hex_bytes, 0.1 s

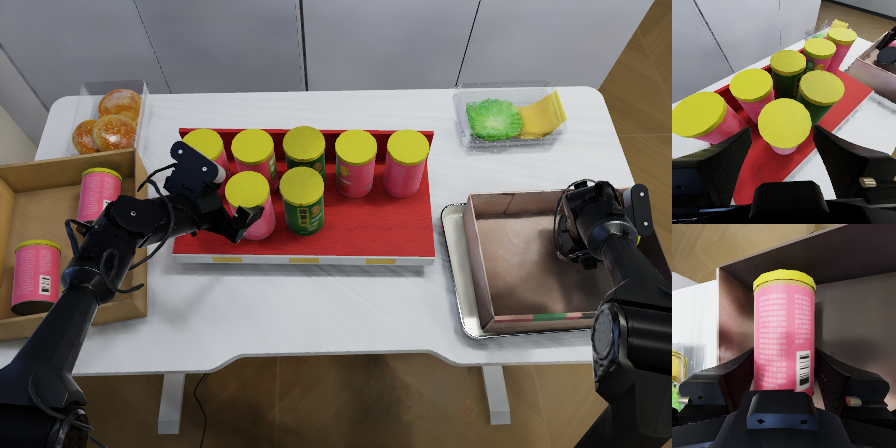R 437 799 424, 38 88 29, 2 31 -95, 68. L -157 678 419, 46 66 60, 79 1 -61, 80. Camera 846, 0 88 48, 100 0 0

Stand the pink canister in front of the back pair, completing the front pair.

82B7C575580E8007E25F682F8367A37DA7FB7D719E
